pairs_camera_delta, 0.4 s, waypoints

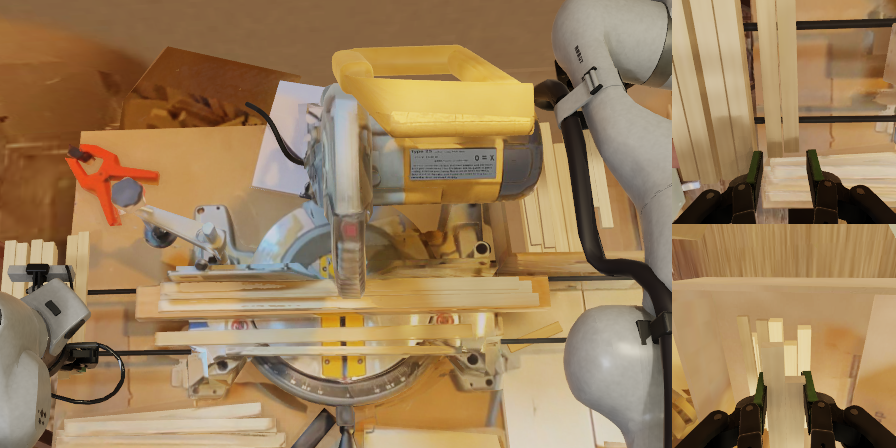R 367 -190 1255, -10 36 93, 99 -2 12, 33. L -383 197 1177, -3 28 96, 100 -3 4, 43. Camera 1290, 0 -31 -95

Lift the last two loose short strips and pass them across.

R: position x=-6 y=+18 z=+55 rotation rx=-0.4 ry=+0.2 rz=-0.2 grip=-33 | L: position x=+0 y=+10 z=+33 rotation rx=-0.3 ry=-0.5 rz=+0.1 grip=+1
